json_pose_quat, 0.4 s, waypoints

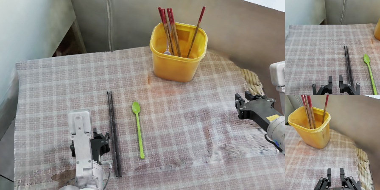R 437 -239 159, 81 15 -57, 15 -99 -4, 19. L 414 142 107, 81 1 -58, 1 -100 0, 14. Camera 140 52 853, 44 -6 -90, -14 -99 0
{"right": {"position": [0.437, -0.239, 0.159], "rotation": [0.052, -0.885, -0.060, -0.460], "gripper": 0.019}, "left": {"position": [0.414, 0.142, 0.107], "rotation": [0.001, -0.889, -0.004, -0.458], "gripper": 0.014}}

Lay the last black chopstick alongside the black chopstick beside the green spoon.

{"right": {"rotation": [0.052, -0.885, -0.060, -0.459], "gripper": 0.020}, "left": {"position": [0.414, 0.145, 0.107], "rotation": [0.002, -0.889, -0.004, -0.458], "gripper": 0.016}}
